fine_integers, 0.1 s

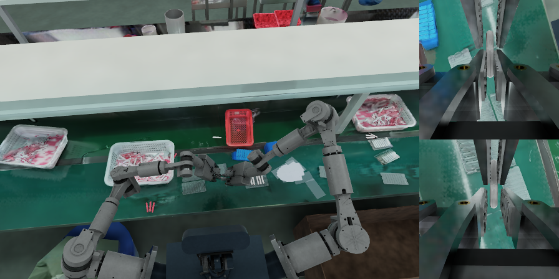R 404 -89 145, 34 41 -85, 93 -26 25, 15. L 412 -54 152, 13 -40 -91, -93 26 -25, 7. Camera -144 17 1295, 56 -4 -83, -8 -100 -1
40430,-8892,14544,-22592,-18450,-8289,1457,41164,-5409,15154,17304,-23796,6196,661

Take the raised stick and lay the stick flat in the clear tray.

40442,-8865,14568,-22578,-18466,-8312,841,41053,-5640,15280,17261,-23787,6224,236
